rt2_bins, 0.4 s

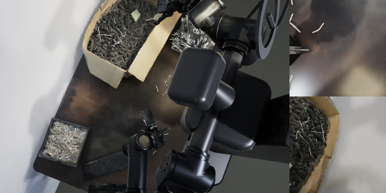R 355 -325 266, 79 23 -58, 26 -97 -2, 107. L 117 155 14, 0 0 -100, -74 -68 0, 2. Camera 151 194 1356, 6 -15 -99, -93 -38 0

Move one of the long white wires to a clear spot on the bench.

0 128 128 128 128 128 128 0 128 129 135 128 128 128 255
